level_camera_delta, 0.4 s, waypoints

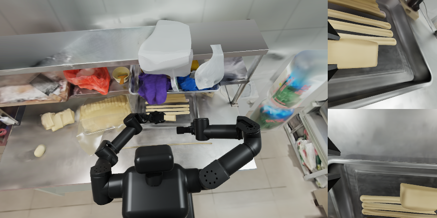R 186 1265 593, -2 87 50, -6 -50 87, 27. L -21 1315 698, 67 66 34, 2 45 -89, 34. Camera 1373, -1 86 51, 100 1 0

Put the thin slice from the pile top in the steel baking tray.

R500500500500500500501 L505515502500500500490
